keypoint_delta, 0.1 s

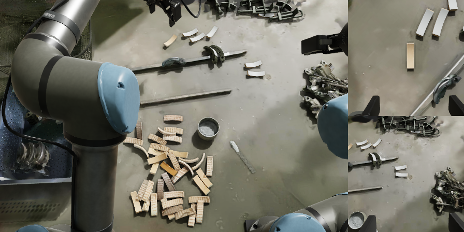R 325 529 402, -1 88 48, 100 -2 5, 88. L -46 791 734, 0 100 0, 75 -1 -66, 87. Camera 950, -1 91 42, 100 1 0

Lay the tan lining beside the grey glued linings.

done
